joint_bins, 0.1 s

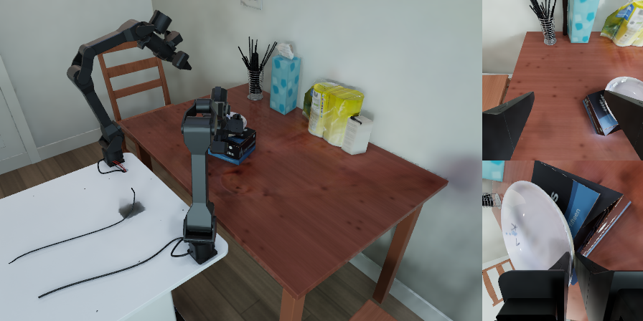R joints 45 105 75 -19 0 90, 342 42 117, 46 46 -76, -53 -54 -65, 3. L joints 0 76 89 -56 -1 1, 356 310 318, 72 2 -69, 1 -100 -2, 86. Camera -356 -901 808, 53 63 -57, 77 -64 0

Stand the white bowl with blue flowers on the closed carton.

128 129 128 127 128 128 67 128 128 128 128 128 128 255
